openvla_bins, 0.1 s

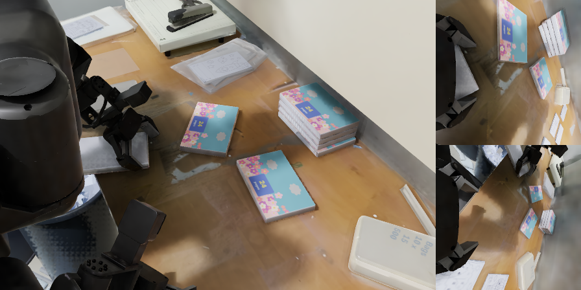R -83 213 718, 37 12 92, 85 36 -39, 107. L -156 26 1032, 61 67 43, -23 66 -71, 107. Camera 727, 0 -73 -68

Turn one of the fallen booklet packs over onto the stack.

128 128 128 128 128 128 255 121 120 135 128 120 119 255
